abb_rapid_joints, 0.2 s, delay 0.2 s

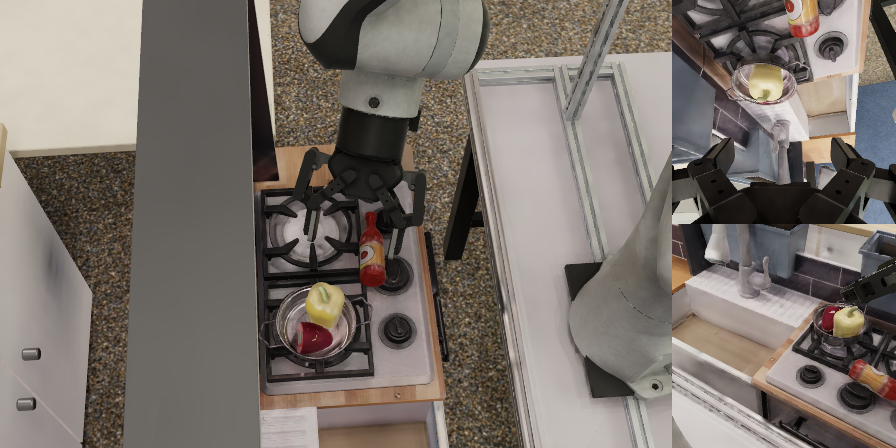R joints -27 -2 -9 -156 53 123 -15, 334 -78 163, 22 68 -70, -95 31 0, 85. Camera 385 378 1049, -3 -48 -88, -100 7 0
MoveAbsJ [-26.9,-2.4,-9.4,-156.1,52.5,122.6,-15.0], vmax, fine, tool0;
g_MoveTo 84.7;

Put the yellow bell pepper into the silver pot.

Stop;
